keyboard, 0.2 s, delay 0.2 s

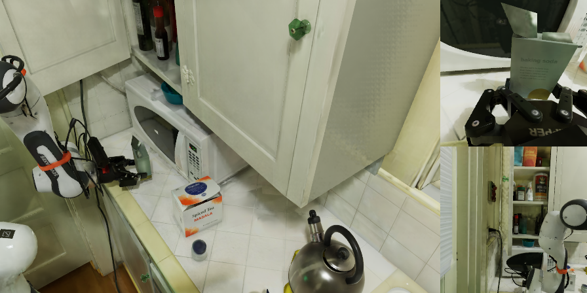R -281 892 918, 82 30 48, 51 -3 -86, 75. Camera 944, 0 65 76, 100 0 0

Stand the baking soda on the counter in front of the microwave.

> x39
